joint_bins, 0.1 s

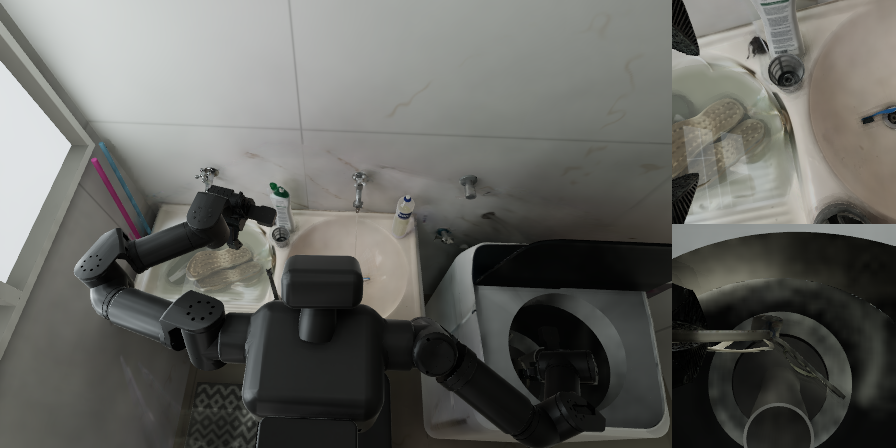R joints 55 -53 -32 -81 -33 39 36, 59 -667 -44, 10 3 -99, 0 -100 -3, 6. L joints -69 70 -72 -135 -13 50 -84, 404 260 237, 15 -3 -99, -96 22 -15, 95. Camera -196 -38 1363, 49 1 -87, 4 -100 1

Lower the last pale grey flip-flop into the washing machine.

127 128 129 129 128 128 128 0 128 128 128 128 128 128 128 254
